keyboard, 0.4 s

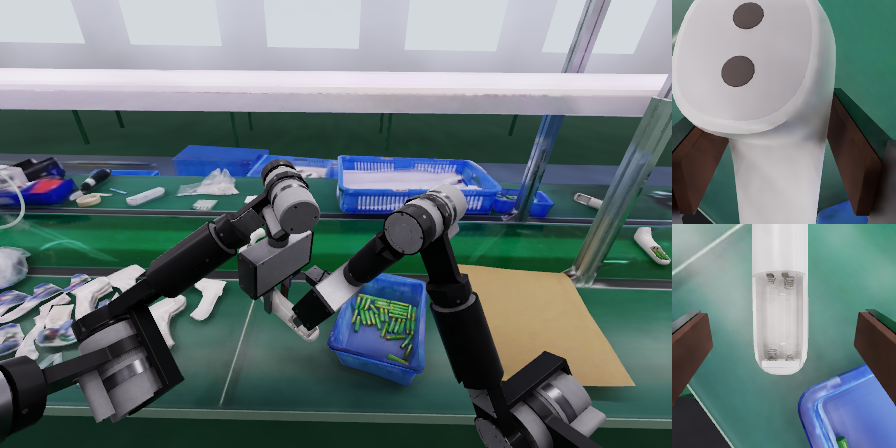R -38 444 418, -43 83 35, 64 0 77, 59. L -116 485 481, -12 99 9, 63 0 77, 36. Base. Camera 601, 1 52 85, 100 -2 0

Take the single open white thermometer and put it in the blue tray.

R> a21 f37 w15 x1 L> x14
